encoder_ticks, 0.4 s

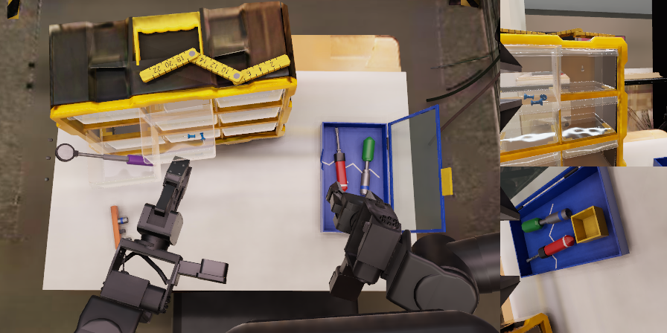R joints -53 -49 120 -127 85 35 75, 263 -144 152, 50 -6 -87, 26 96 8, 56. L joints -132 171 -179 -124 -88 -12 10, 295 164 251, 95 -28 -15, -14 4 -99, 28. Camera 164 49 975, 18 0 -98, -1 -100 0
1449,1488,3410,605,3011,2448,2897,56,543,3995,10,638,1043,1912,2163,28

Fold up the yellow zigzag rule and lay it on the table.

1370,1485,3199,472,2702,2521,2997,57,408,3984,16,696,1079,1898,2089,29
